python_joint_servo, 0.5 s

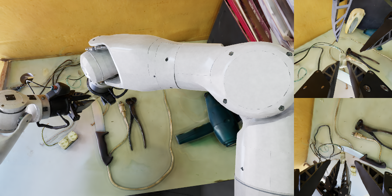R joints 23 -92 -30 -82 -129 -22 -42, 393 179 176, 12 31 -94, -74 -60 -29, 68. L joints 112 -30 -101 -118 -44 39 -35, 379 213 134, 47 -62 -63, -72 -68 14, 19. Camera 112 -20 799, 40 4 -91, 9 -100 0
right.servo_j([0.407, -1.612, -0.525, -1.434, -2.250, -0.389, -0.728])
right.gripper.move(0.068)
left.servo_j([1.957, -0.516, -1.771, -2.067, -0.766, 0.684, -0.616])
left.gripper.move(0.019)

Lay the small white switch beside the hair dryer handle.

right.gripper.move(0.069)
left.servo_j([1.896, -0.451, -1.735, -2.035, -0.745, 0.699, -0.678])
left.gripper.move(0.000)
